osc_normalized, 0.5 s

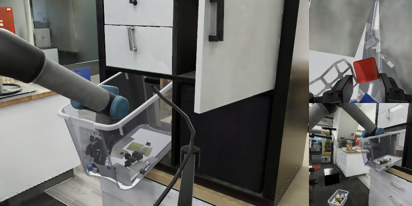R 646 88 1, -26 -2 -97, -95 -16 26, 31. Camera -113 -741 570, 77 57 -28, 59 -80 0

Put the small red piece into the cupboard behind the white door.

[0.001, -0.004, 0.030, 0.004, -0.013, 0.064, 0.27]
